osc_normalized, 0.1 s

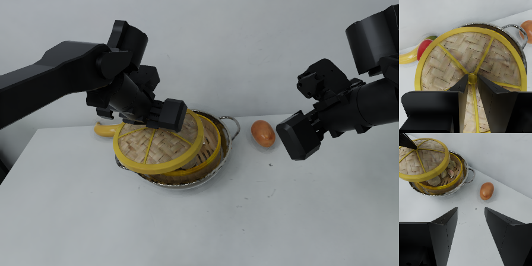R 367 -165 221, 56 38 -74, 56 -83 0, 40. L 461 122 176, 45 -17 -88, -36 -93 -1, 11. Camera 35 3 549, 71 3 -70, -3 -100 -8

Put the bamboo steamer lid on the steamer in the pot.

[0.000, 0.000, 0.000, -0.002, -0.002, 0.003, 0.06, 0.041, -0.072, -0.032, 0.003, 0.000, -0.027, 1.00]
